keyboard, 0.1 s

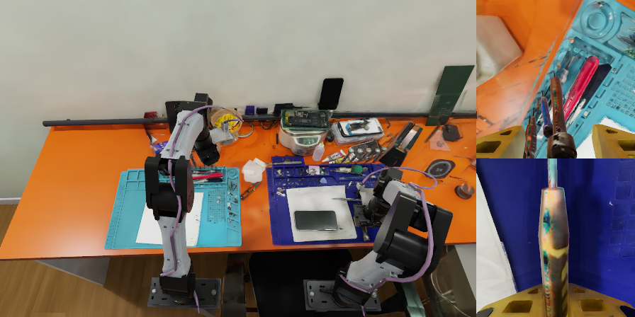R 393 924 325, -1 100 -2, 100 1 -1, 10. L -122 819 533, 6 100 6, 48 2 -88, 44. Camera 937, -2 84 54, 100 2 0

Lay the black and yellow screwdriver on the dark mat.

R> x10 L> x4
